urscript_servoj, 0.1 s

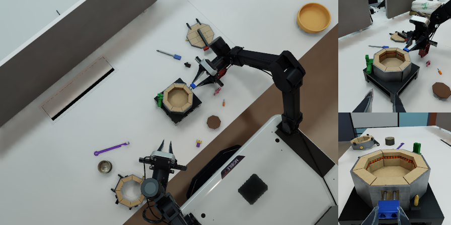R joints 2 118 73 -16 -79 -62, 408 -124 102, 6 98 -17, 100 -6 -2, 23. L joints -4 54 33 5 48 16, 292 155 227, 58 -79 -21, -81 -59 -2, 24. Camera 204 200 1200, 17 -13 -98, -69 -73 -2
servoj([0.0302, 2.0645, 1.2752, -0.2718, -1.3848, -1.0758]) # right
rq_move(188) # right
servoj([-0.0776, 0.9406, 0.5786, 0.0838, 0.8388, 0.2732]) # left
rq_move(185) # left

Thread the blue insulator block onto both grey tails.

servoj([0.0458, 2.0614, 1.2723, -0.2261, -1.3724, -1.0285]) # right
rq_move(218) # right
rq_move(184) # left
